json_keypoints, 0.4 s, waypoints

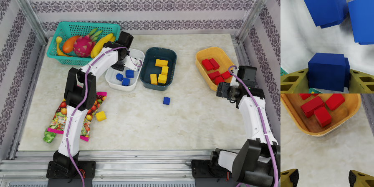R 299 -377 141, 53 -13 -83, -24 -97 0, 59. L 524 112 68, 46 6 -88, -85 32 -42, 43. Camera -167 2 953, 49 1 -87, 0 -100 -1
{"right": {"points": [234.4, -360.8, 241.1, 308.0, -338.7, 140.9, 289.2, -415.4, 141.2]}, "left": {"points": [468.4, 104.7, 173.9, 497.5, 122.1, 54.5, 550.7, 102.0, 81.1]}}

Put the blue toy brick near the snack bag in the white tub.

{"right": {"points": [234.3, -360.8, 241.0, 308.2, -338.1, 140.9, 289.1, -415.9, 141.2]}, "left": {"points": [476.0, 97.8, 165.9, 525.7, 104.1, 56.4, 542.3, 97.5, 65.4]}}
